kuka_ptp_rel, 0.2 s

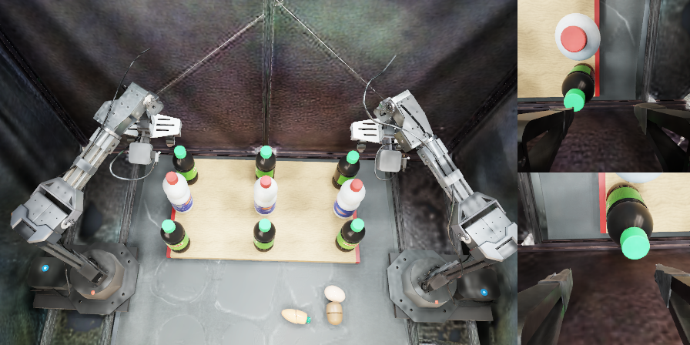R joints -57 -1 -12 -1 104 -147, 292 -280 305, 1 -1 -100, 0 100 -1, 56. L joints 56 0 -14 3 106 147, 296 284 301, -2 6 -100, 0 100 6, 56. Camera -212 6 1238, 42 1 -91, 2 -100 0

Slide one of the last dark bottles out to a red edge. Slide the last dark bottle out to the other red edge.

L: PTP_REL {A1 0.07, A2 0.04, A3 -0.06, A4 0.01, A5 0.01, A6 0.13}
L: GRIP(56.0)
